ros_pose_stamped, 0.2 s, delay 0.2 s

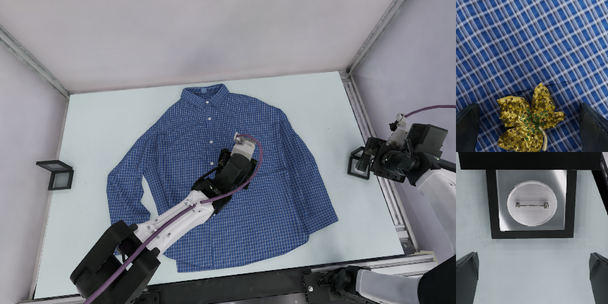R 317 -470 76, 43 -20 -88, -41 -91 0, 71. L 372 -53 25, 65 -35 -68, -48 -88 0, 61. Camera 149 0 754, 37 -4 -93, -10 -99 0
right_pose: {position: {x: 0.3166, y: -0.4701, z: 0.0758}, orientation: {x: 0.948, y: -0.204, z: 0.238, w: 0.053}}
right_gripper: {position: 0.0708}
left_pose: {position: {x: 0.3716, y: -0.0534, z: 0.0251}, orientation: {x: 0.887, y: -0.224, z: 0.390, w: 0.101}}
left_gripper: {position: 0.0608}

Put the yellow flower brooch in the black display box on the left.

right_pose: {position: {x: 0.3139, y: -0.4687, z: 0.1120}, orientation: {x: 0.944, y: -0.204, z: 0.252, w: 0.056}}
right_gripper: {position: 0.0836}
left_pose: {position: {x: 0.3697, y: -0.0516, z: 0.0223}, orientation: {x: 0.890, y: -0.227, z: 0.383, w: 0.098}}
left_gripper: {position: 0.0600}
